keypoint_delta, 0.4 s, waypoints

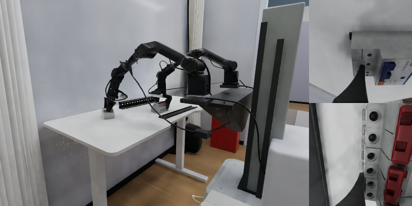R 58 283 1220, 6 100 6, -80 1 61, 77. L -286 259 1053, -30 94 -15, 43 -1 -90, 72. Camera 314, 0 21 98, 100 0 0

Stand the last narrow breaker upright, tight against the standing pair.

R499500500474500521529500479 L500500500498500504502500496
